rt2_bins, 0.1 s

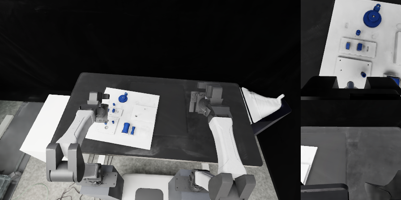R 332 -251 207, 72 1 -69, 1 -100 0, 72. L 286 257 78, 45 0 -90, 2 -100 1, 13. Camera -118 -5 913, 56 1 -83, 5 -100 3

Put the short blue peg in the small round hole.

0 128 128 128 128 128 128 7 128 127 128 128 128 128 255
